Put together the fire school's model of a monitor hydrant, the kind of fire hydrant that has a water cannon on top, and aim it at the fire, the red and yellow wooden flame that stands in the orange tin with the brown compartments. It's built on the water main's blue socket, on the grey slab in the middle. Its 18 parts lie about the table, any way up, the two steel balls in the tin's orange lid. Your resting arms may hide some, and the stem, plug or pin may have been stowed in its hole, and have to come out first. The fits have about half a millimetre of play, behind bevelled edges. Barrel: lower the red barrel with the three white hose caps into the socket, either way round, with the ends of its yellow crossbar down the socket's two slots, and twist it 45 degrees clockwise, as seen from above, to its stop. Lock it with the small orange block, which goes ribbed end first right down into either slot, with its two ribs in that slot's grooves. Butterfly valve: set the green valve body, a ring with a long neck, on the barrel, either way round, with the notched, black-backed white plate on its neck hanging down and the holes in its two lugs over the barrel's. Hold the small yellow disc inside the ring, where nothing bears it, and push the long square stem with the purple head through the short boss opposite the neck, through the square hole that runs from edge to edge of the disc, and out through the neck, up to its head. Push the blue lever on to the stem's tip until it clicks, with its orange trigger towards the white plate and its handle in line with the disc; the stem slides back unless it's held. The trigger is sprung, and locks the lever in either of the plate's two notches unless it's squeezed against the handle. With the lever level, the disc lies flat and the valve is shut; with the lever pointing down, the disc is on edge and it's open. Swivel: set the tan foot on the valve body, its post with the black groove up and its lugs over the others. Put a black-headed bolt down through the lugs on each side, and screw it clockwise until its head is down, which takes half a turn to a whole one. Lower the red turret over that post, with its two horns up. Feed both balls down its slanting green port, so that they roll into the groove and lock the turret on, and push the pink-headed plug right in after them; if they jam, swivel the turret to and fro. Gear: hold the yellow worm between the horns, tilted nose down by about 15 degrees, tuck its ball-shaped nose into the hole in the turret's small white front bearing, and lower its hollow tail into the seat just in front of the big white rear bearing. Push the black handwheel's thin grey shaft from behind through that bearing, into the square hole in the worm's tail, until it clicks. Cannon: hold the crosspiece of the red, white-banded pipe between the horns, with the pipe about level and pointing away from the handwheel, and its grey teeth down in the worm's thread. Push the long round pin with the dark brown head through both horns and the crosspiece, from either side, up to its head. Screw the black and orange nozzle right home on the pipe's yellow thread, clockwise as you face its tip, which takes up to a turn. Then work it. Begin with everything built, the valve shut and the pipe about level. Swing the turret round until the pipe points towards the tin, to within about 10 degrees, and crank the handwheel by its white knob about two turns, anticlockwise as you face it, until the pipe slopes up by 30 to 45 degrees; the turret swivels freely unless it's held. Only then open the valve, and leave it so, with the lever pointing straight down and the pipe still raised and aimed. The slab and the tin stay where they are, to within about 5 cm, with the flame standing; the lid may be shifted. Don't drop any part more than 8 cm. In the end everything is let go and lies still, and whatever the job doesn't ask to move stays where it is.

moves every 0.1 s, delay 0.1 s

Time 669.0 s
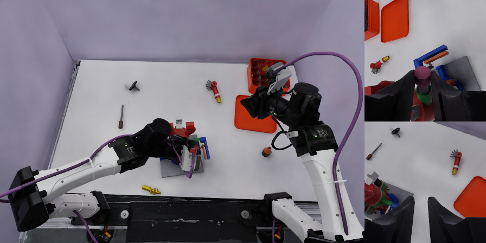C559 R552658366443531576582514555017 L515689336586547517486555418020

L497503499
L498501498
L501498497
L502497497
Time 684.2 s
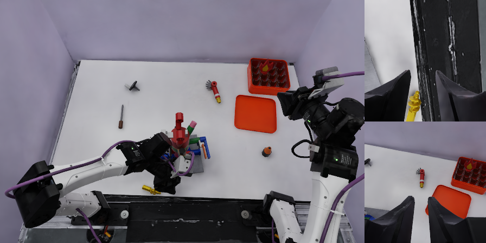C559 R575642361467512594594508532017 L498718311566571475491474404033

L473508495513518476500
L471510495512517482500
L471511495511516487500
L466515493507515493500
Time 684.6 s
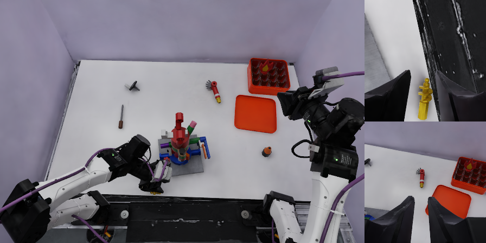C559 R575642361467512594594508532017 L487722313576561478478492403033

L465516490503513497500
L471512488500512498500
L477509487497511497500
L483505489496510495500
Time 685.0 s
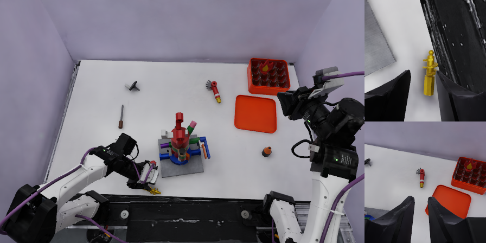C559 R575642361467512594594508532017 L476727315573565479473499404033

L487500493496508494500
L493496495497507492500
L499493495498506491500
L501493494497504491500
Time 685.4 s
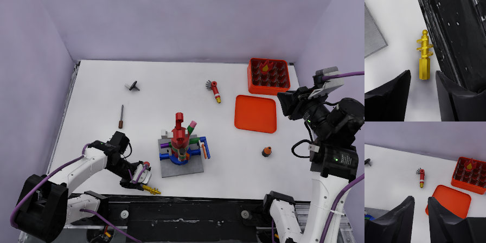C559 R575642361467512594594508532017 L469730316571566475468498405033

L503494495497503492500
L503494497496502492500
L503495498496502492500
L502495499496501492500
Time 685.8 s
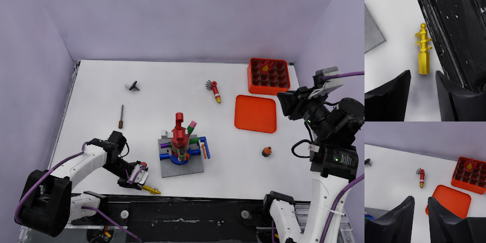C559 R575642361467512594594508532017 L467731317570566474466499406033

L504494498496501492500
L506493496496501492500
L508492494496501493500
L508492494496500493500
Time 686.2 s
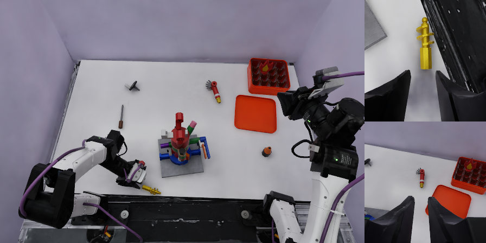C559 R575642361467512594594508532017 L466732318570565473465499406033

L508492494496499493500
L508492494496499493500
L508492494496499493500
L507493495496499494500
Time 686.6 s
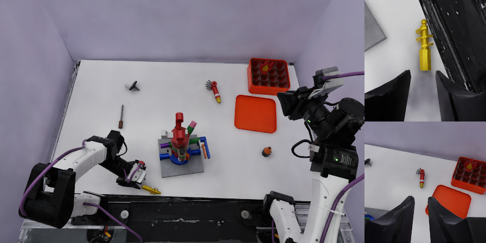C559 R575642361467512594594508532017 L466731317572564472464499407033

L505495497497499496500
L503497498
hold
hold
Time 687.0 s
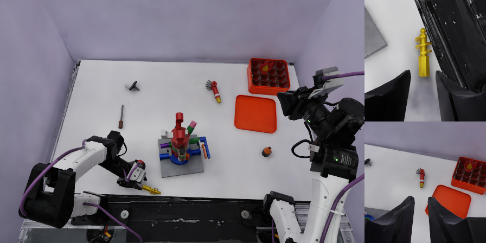C559 R575642361467512594594508532017 L468730316574560471465498406033

hold
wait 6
L503507499
L507513497501500501500
L510517499503499500500
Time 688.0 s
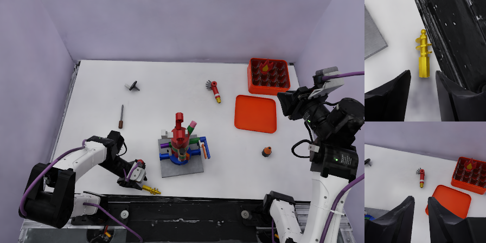C559 R575642361467512594594508532017 L468730316575560471466498406033

L511519500503499500500
L511515505504498499500
L510510508505498499500
L508509504503499499500
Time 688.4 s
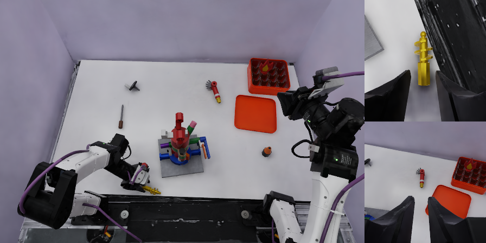C559 R575642361467512594594508532017 L471734316575560472466498406033

L505509499
L504509495501501500500
L504510493
L503508494500502500500
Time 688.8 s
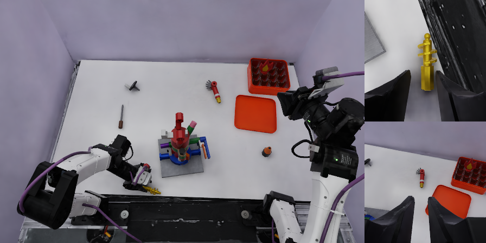C559 R575642361467512594594508532017 L472736316575560474467499405033

L502507496
L501505498
L501504498
L501504497
